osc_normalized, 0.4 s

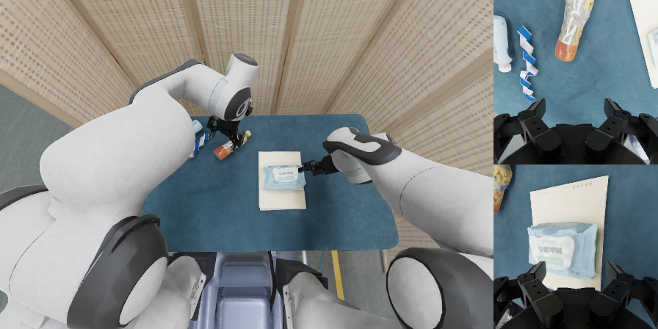R 475 -223 104, -6 50 -87, 10 -86 -50, 85. L 515 147 229, -28 26 -93, -41 -90 -13, 85. Camera 199 10 870, 34 5 -94, 12 -99 0

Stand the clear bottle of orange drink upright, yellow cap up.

[0.009, -0.083, 0.224, 0.000, 0.000, 0.000, -1.00, 0.134, -0.010, -0.193, -0.045, 0.043, -0.127, -1.00]
